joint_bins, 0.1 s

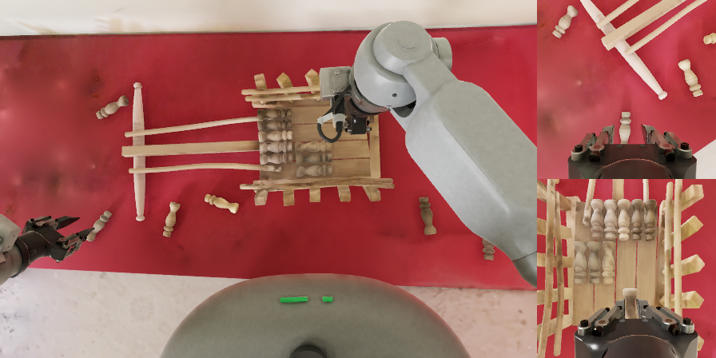R joints -23 76 -19 63 -43 -28 -75, 499 -59 117, 2 14 -99, 100 7 3, 15. L joints 87 -41 -34 -87 -7 34 38, 296 461 93, 27 -12 -95, -53 -85 -4, 37. Camera 301 -5 903, 11 11 -99, 1 -99 -11

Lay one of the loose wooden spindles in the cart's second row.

129 133 127 124 127 125 128 0 126 129 131 131 129 128 129 98
